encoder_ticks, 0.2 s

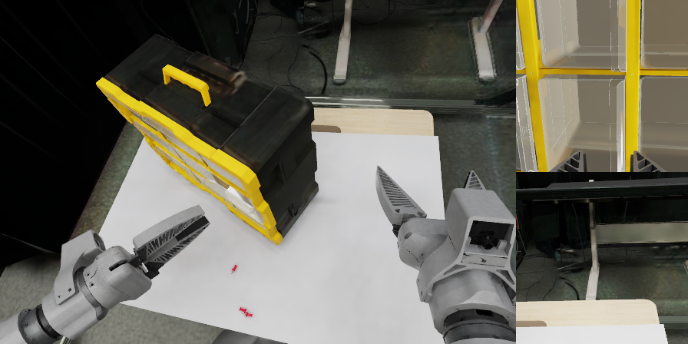R joints -69 1 1 -102 -1 -53 1, 514 -226 192, 90 1 -43, 0 -100 -2, 119. L joints 72 51 29 -87 -136 25 -5, 405 128 196, 74 -66 -14, 11 -9 99, 29. Base. Camera 258 -96 640, 47 26 -85, 17 -96 -20
1268,2061,2057,887,2042,1442,2058,119,2871,2631,2372,1055,499,2337,1989,29,0,0,2048

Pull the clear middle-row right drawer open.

1268,2061,2057,887,2042,1442,2058,119,2869,2630,2373,1057,499,2339,1989,31,0,0,2048
